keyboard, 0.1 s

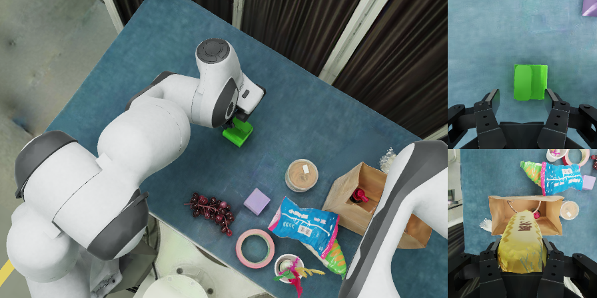R 392 921 121, 0 100 -1, -88 0 47, 46. L 36 1267 375, 18 98 -12, -58 0 -82, 55. Camera 1377, 0 98 22, 100 0 0

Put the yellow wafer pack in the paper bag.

L> d1
